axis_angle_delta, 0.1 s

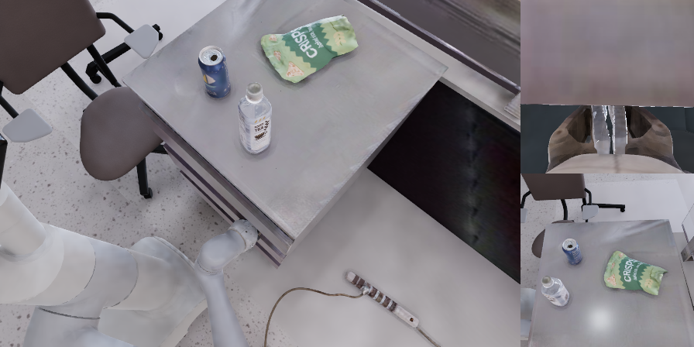R 435 -172 -384, 84 -2 -54, 2 100 -1, 0. Camera 230 -327 676, 27 24 -93, 67 -74 0

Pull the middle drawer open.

position: -1.4 -0.2 -0.2; rotation: 0.22 0.96 -0.18 2.5
